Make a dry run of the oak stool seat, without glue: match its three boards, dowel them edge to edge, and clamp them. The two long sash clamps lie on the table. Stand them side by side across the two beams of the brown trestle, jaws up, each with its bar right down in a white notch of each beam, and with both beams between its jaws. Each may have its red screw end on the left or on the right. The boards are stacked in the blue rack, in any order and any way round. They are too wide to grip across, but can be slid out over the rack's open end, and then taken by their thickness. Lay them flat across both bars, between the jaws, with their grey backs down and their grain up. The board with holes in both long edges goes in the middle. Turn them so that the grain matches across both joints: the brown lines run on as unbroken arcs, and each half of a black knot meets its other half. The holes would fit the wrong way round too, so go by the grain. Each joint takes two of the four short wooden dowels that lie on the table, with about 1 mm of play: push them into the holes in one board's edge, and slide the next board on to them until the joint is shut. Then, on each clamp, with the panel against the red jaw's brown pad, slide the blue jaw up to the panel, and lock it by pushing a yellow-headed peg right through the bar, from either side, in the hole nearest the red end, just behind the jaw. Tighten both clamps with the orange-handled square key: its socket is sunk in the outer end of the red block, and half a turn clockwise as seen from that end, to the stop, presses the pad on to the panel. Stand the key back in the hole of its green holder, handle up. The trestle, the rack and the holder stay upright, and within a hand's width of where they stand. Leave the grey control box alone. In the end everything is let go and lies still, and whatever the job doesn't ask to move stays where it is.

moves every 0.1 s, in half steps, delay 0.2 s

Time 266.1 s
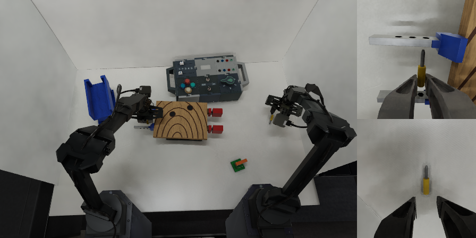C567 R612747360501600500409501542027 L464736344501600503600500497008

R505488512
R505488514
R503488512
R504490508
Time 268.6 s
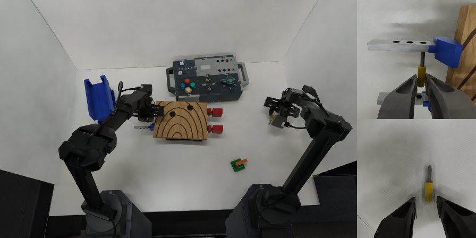C567 R613755362500600501409500541027 L465735345500600501600500496008

R492510494 L500500506
R494506496 L500500506
R498502498 L500500504
hold
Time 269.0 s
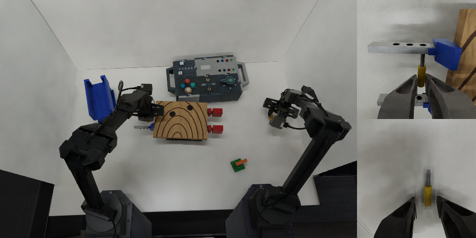C567 R612757361500600500409500541027 L465735346500600501600500496008

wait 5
L500500506
L499500512
L501500516
L499502514
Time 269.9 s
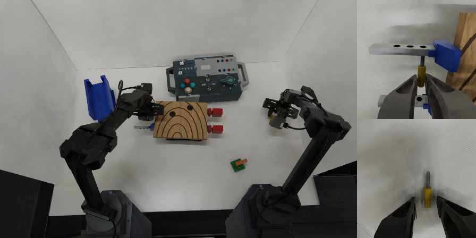C567 R612757361500600499409500541027 L465735347500600501600500496008

L499502512
L499502514
L500502508
hold
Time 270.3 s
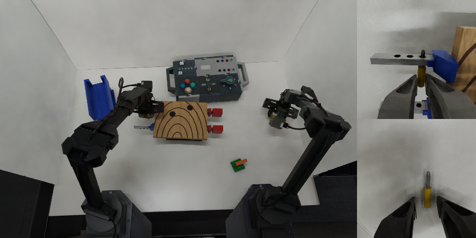C567 R612757361500600499409500541027 L465735350500600501600500496008

hold
hold
hold
hold
hold
hold
L498502496
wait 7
R500500500500502500473 L498502498500498500514
R498500500502502500473 L498502498500500500511
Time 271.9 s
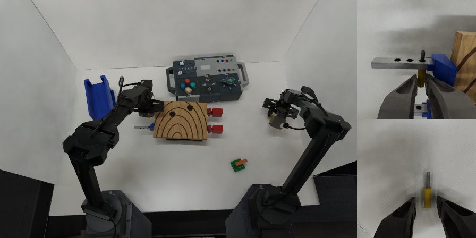C567 R612757361500600499409500541027 L465735351500600501600500496008

R500500500500500500487 L500500500500498500507
R500500500500500500491 L506498500
R502500500500500500491 L506498502
R500500500500500500491 L506498500
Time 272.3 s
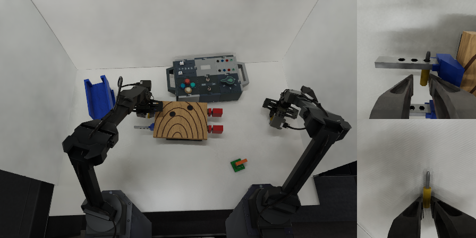C567 R611757361500600500409500541009 L464736350499600500600501497018

R492464498500508500491 L504470500
R486428495500512500491 L504444500
R470404496502524500491 L488426499
R456400493504532500491 L472420500
R450410491502534500491 L448432495
R450420491502534500491 L427446488
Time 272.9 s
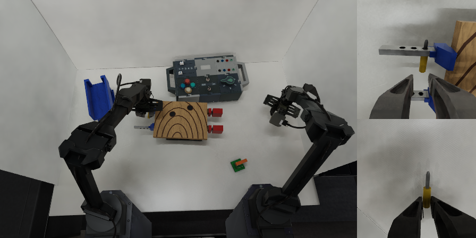C567 R609747360500600499414500551009 L463729348499600499600501496018

R460436492502528500491 L427460486
R462440492502526500491 L425468482
R462438492502528500491 L425470478
R462438492502528500491 L423470475
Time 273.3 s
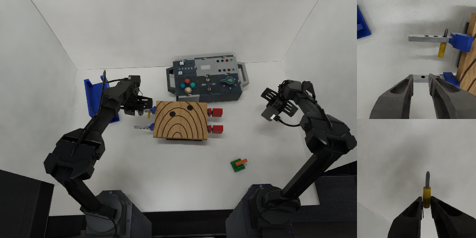C567 R601735358500600499427501568009 L453721346500600500600500496018

R458440492502528500491 L421468475
R457444489502530502491 L419470475
R456448491502528502491 L421472475
R451458489502528502491 L419472473
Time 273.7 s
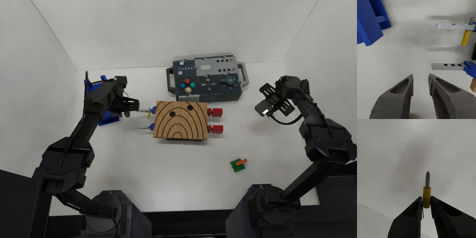C567 R593724356500600499443501582009 L439715341500600500600500496018

R443468487502530500491 L419472473
R441476486502528500491 L421472473
R435484486502526502491 L423472473
R435490484502528502491 L421472473
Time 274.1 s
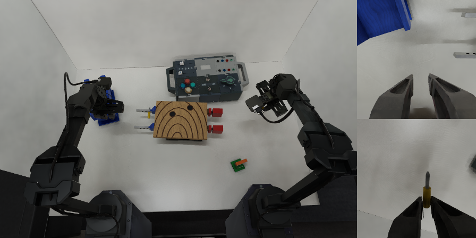C567 R586719354499600499458500591009 L428711337500600501600500496018

R435492484502528502491 L423474473
R429492484502530502491 L449482483
R423494481502534502491 L474490492
R435494486502526502492 L492494500
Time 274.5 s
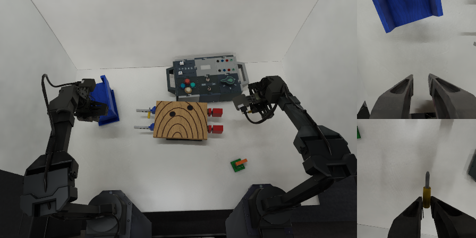C567 R575719351499600499475501597009 L415707333500600500600500496018

R433494486502528502491 L494494500
R429496484502532502492 L496496500
R437494486502526502491 L496498502
R433494484502526502492 L496498502
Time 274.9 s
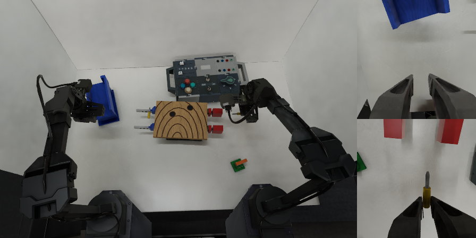C567 R563719347499600499496501600009 L414706332500600500600500496018

R427494484502532502492
R437494486502528502492
R433494486504526502492
R427494488504532502492
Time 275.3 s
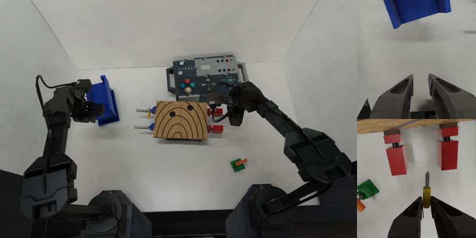C567 R550718343499600499517501599009 L414706332500600500600500497018

R434494492504526502492
R428496490502526502492
R424496492502532502492
R432498494502526502492
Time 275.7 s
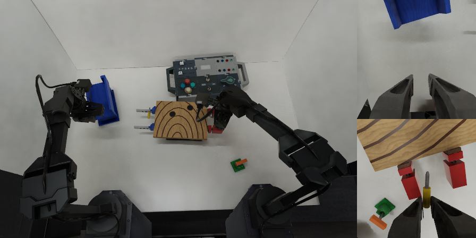C567 R541718340499600500533500594009 L414706332500600501600500497018

R428496492502526502492
R422496491502532502492
R432496492502526502492
R426496490502524502492
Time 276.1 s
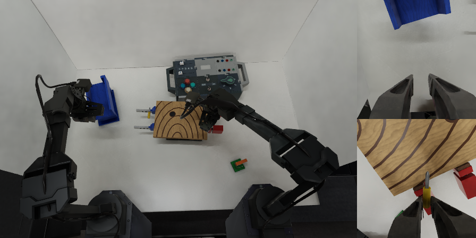C567 R529718337500600500551500586009 L414706332500600501600500497018

R422494491504532502492
R430496492502526502492
R426494490504526504492
R422494489504532504492
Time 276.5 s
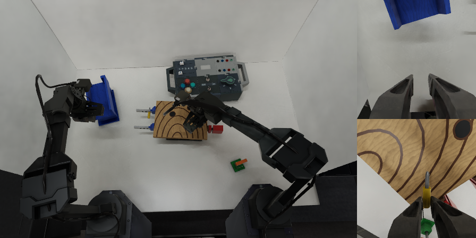C567 R516718333501600500568499574009 L414706332500600501600500497018

R430494492502526504492
R424494490502526502492
R418494489502532504492
R428494492502526504492
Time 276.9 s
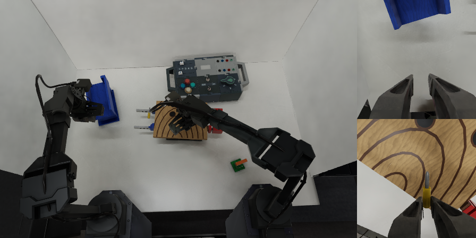C567 R505719331501600501581499559009 L414706332500600501600500497018

R427494488504526504492
R419494487504532504492
R430494490502526502492
R427496488502526502492
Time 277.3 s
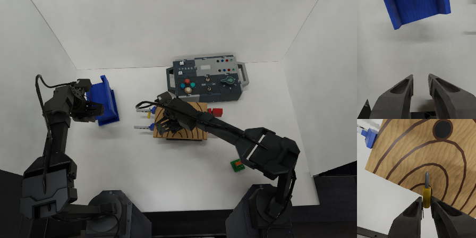C567 R493719327501600501591499541009 L414706332500600501600500497018

R421498487504532504492
R428498490504526504492
R427500488502526504492
R421502487502530504492
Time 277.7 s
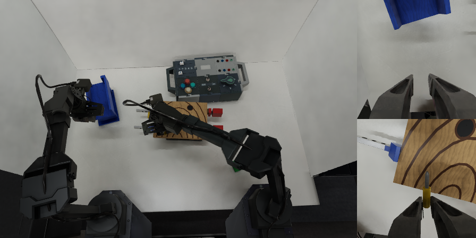C567 R483720325501600501597499526009 L414706332500600501600500497018

R432500490504526504492
R433508488504524504492
R434514490504524504492
R452510495502516504492
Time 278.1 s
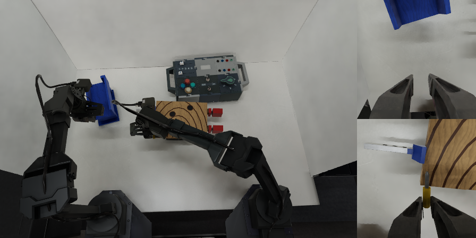C567 R471723321502600501600498507009 L414706332500600501600500497018

R468516500502508504492
R478522503504504504492
R482526505504504504492
R484512505504502504492
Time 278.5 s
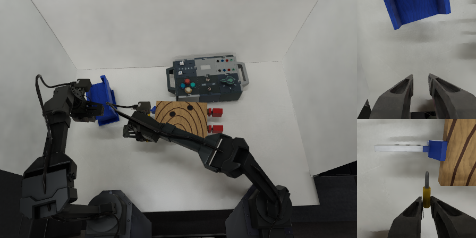C567 R466728320502600501600498499009 L414706332500600501600500497018

R488510503
R490510505
R490512505
R494510506
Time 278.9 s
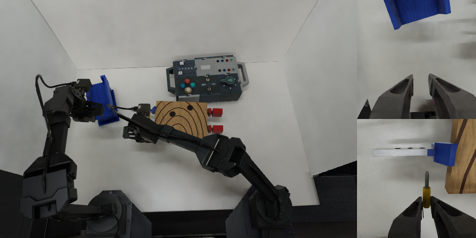C567 R465732320502600502600498498009 L414706332500600501600500497018

R496508504
R496508508
R495506512
R495504514
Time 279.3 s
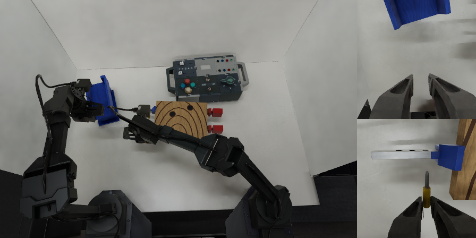C567 R464735321501600502600499498009 L414706332500600501600500497018

R495496516
R493492514
R493488514
R491486514502500506492
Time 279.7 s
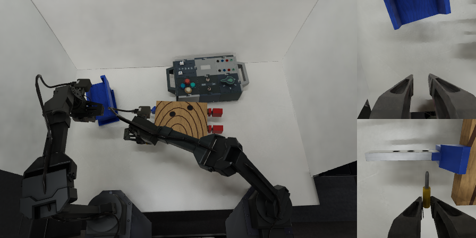C567 R465737320503600501600497498009 L414706332500600501600500497018

R493488514
R493488514
R493488512
R494490506
R496494502
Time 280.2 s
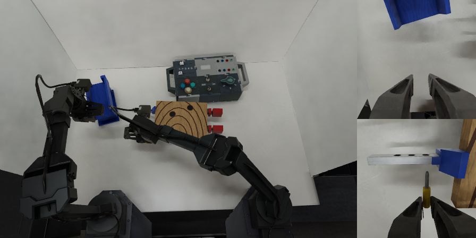C567 R464736322501600502600499498009 L414706332500600501600500497018

R498496500
R498496500
R500496502
R500496500
R500496500
R500496500
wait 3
R500496504
R500496508
R499496510
R499496512
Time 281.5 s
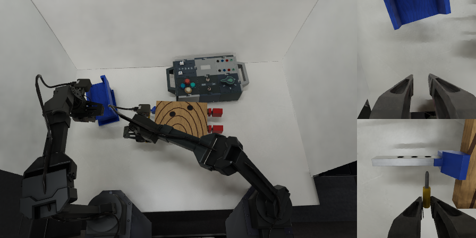C567 R464736322500600502600500498009 L414706332500600501600500497018

R500498508
R500502506
R500504504
R500506504
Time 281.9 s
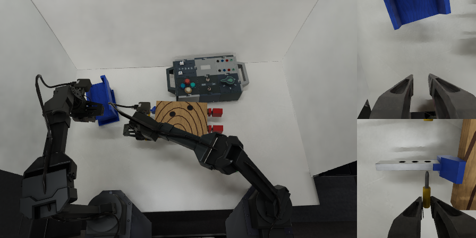C567 R464734324500600502600500498009 L414706332500600501600500497018

R502508502
R502510502
R502510502
R502510504
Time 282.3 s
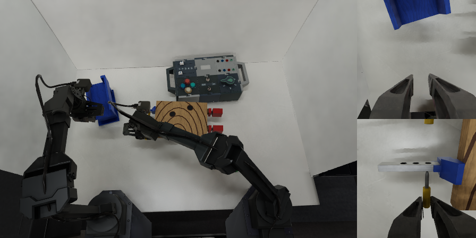C567 R464734325499600503600501498009 L414706332500600501600500497018

R502510506
R502512508
R504510508
R506508508
R506508508
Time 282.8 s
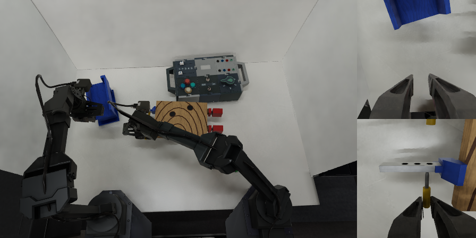C567 R463734325499600502600501498009 L414706332500600501600500497018

R506508508
R504508506
R504508506
R504508506
R504504506
R504504506
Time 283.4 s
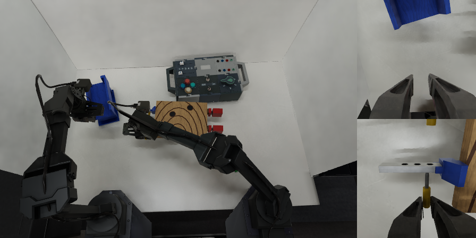C567 R463735325500600502600500498009 L414706332500600501600500497018

R504502504
R504500504
R504500504
R502500504
R504500504
R502500504
R504500504
hold
hold
hold
R502502502
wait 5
R502500500
R502502496
R502502494
R500500492
R495498480
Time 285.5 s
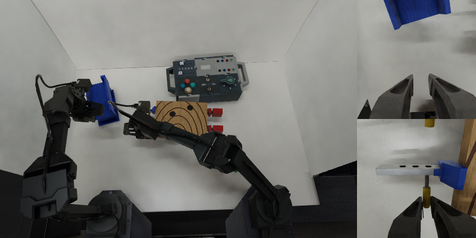C567 R464735326500600503600500498009 L414706332500600501600500497018

R495500478
R495498478
R495498478
R495498478
R495498480
R493498482
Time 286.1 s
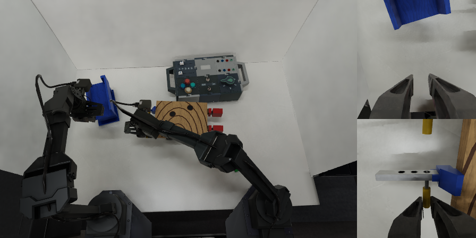C567 R464736327499600503600501497009 L414706332500600501600500497018

R495498484
R495498488
R495500490
R494498494
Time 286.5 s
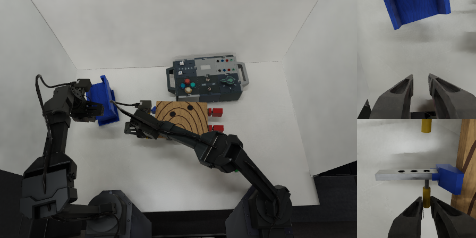C567 R465736326500600503600500497009 L414706332500600501600500497018

R494498496
R494498498
R496498500
R496498502
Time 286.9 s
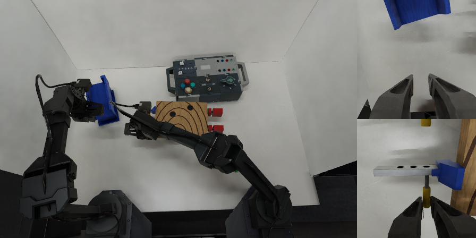C567 R464736325501600502600500497009 L413706332500600501600500497018

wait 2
R498498506
R497498510
R499500514
R499502518
R501504520
R501504524
R500504526
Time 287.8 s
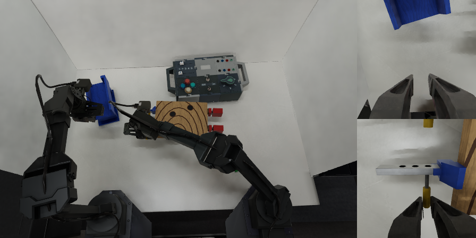C567 R464735325500600502600500498009 L413706332500600501600500497018

R498502528
R499502524
R499504516
R499502512
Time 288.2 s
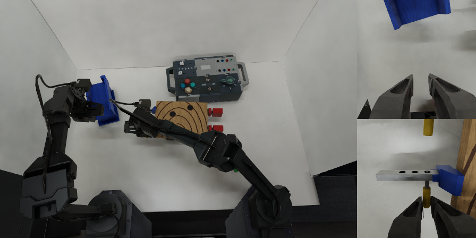C567 R464735328501600502600500498009 L413706332500600501600500497018

R499502512
R499502512
R499504512
R500502508
R500502504
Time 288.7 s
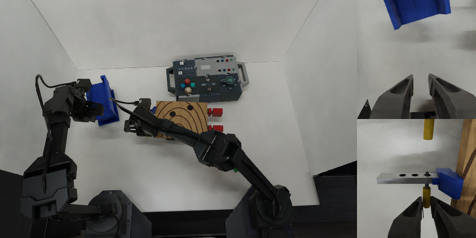C567 R464735329500600502600500498009 L413706332500600501600500497018

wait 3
R500502502
R502502506
R500502506
hold
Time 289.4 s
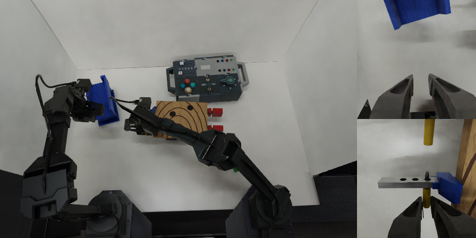C567 R464735330500600502600500498009 L413706332500600501600500497018

R500502500500500498514
R500502498500500500510
R502500498500500500506
R504502496
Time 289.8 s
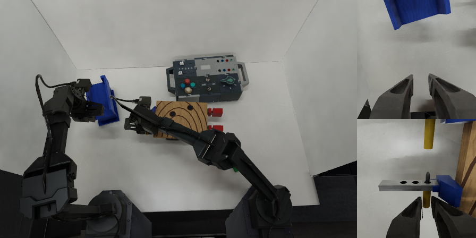C567 R464735331500600502600500498014 L413706332500600501600500497018

R504500498
R504500498
R502480496
R502458498
R508436496500496500500
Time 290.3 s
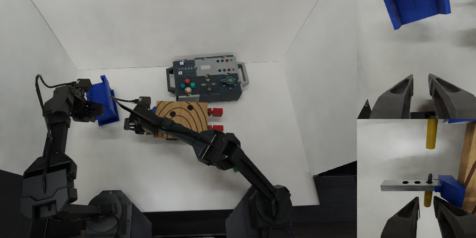C567 R464735330500600502600500498018 L413706332500600501600500497018

R512418501502490502500
R530418496504478504518
R551432489502470504518
R567452484502464504510
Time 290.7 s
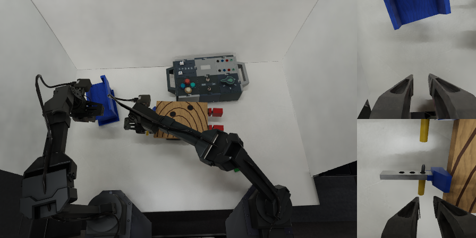C567 R467727328502600501600498505025 L413706332500600501600500497018

R573464484502462504500
R549476489502476502500
R551484487502476502500
R561488482500468502500
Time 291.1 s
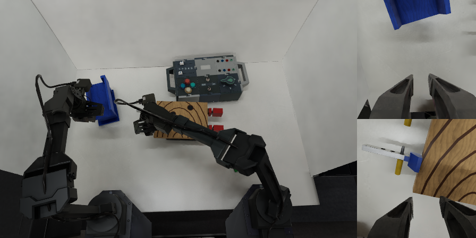C567 R479721326501600501596499527035 L413706332500600501600500497018

R547486487502476502500
R553490489502476502500
R563494484500466502500
R547494489500476502500
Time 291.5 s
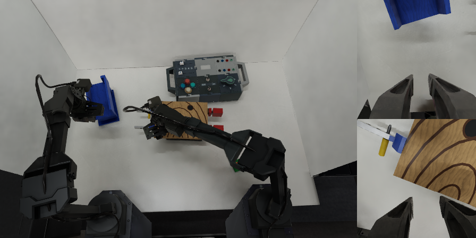C567 R488720323501600501590499544035 L413706332500600501600500497018

R551494489500476502500
R561496482500468502500
R547496485500476502500
R551496487500476500500
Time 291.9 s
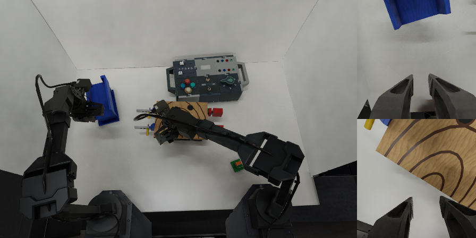C567 R499720320500600501579499561035 L413706332500600501600500497018

R563500482500468500500
R549498487500476500500
R551500487500476500500
R563502482500468500500
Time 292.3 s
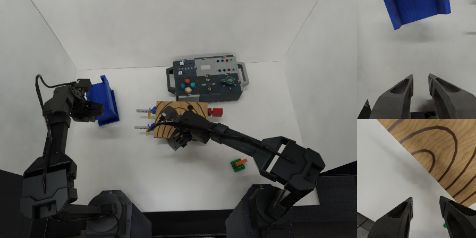C567 R507719318500600501568499573035 L413706332500600501600500497018

R549500487500476502500
R553502485500476500500
R565506480498468498500
R549504485498476500500
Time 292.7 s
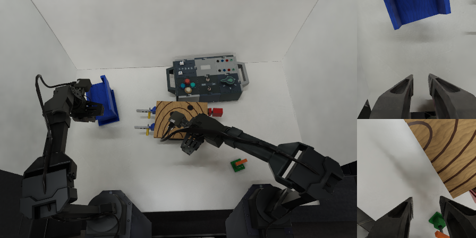C567 R518719315500600502553499585035 L413706332500600501600500497018

R553504485498476500500
R563506480498468500500
R549506483498478500500
R553506483498478500500
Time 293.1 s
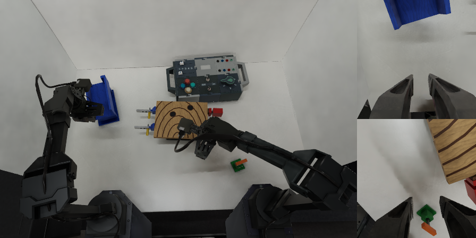C567 R527718312499600501537499593035 L413706332500600501600500497018

R563506480498468498500
R547506485498476498500
R553510483498478498500
R563512478496468498500
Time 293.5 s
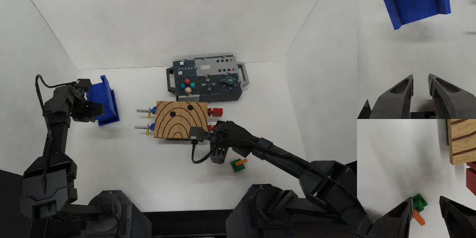C567 R538718310499600502517498598035 L413706332500600501600500497018

R551510483496478498500
R553518483496476498500
R559526477496466498500
R565536478496464498500
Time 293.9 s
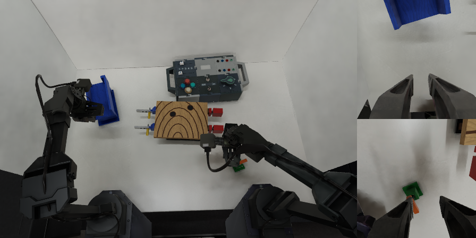C567 R547718307499600502498498600035 L413706332500600501600500497018

R557540479496472498500
R545538483496476498500
R527528488494486498500
R523524489494490498500
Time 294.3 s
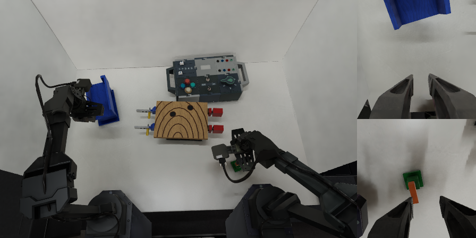C567 R557723304499600502477497597035 L413706332500600501600500497018

R523524487494490498500
R523524487494490500500
R519522489494492500500
R517522489494494500500
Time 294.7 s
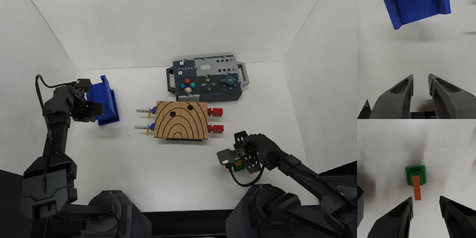C567 R560725303499600502470498595035 L413706332500600501600500497018

R515522489494494498500
R515520489496494498500
R515520487494492498500
R513516489494494498500
